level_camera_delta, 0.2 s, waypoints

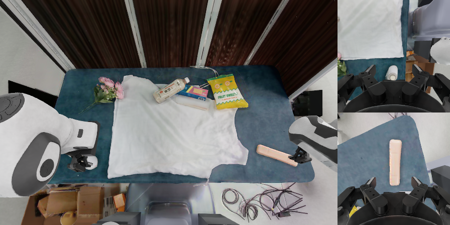R 521 738 162, -2 100 3, -34 2 -94, 85. L -281 566 118, 1 100 -1, 1 -1 -100, 85. Camera 878, -3 91 42, 100 3 0

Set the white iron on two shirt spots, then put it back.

R502491492497501498501
